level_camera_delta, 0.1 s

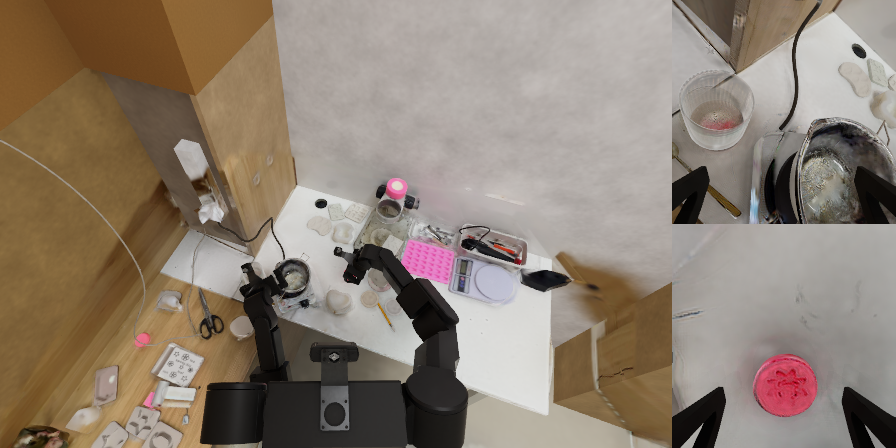R 68 1233 631, -31 94 12, 37 1 93, 79. L -225 1120 546, -1 61 79, 88 -37 30, 99. Camera 1268, 1 82 57, 100 -1 0

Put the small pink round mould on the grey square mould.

R498506501500500500499 L501502499
